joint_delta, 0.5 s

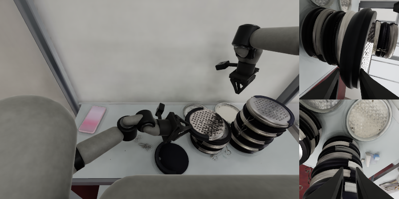R joints -75 36 -75 -67 20 72 -59, 528 -324 214, -10 -17 -98, 64 -77 7, 17. L joints -8 41 -47 -119 114 26 16, 383 -93 146, 21 -91 -35, 11 -33 94, 28. Torso joints 709. Base. Camera 65 63 618, 71 -2 -71, -1 -100 2

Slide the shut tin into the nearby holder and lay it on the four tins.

R497495501502507495504499 L420448417570507468483472 B500500500
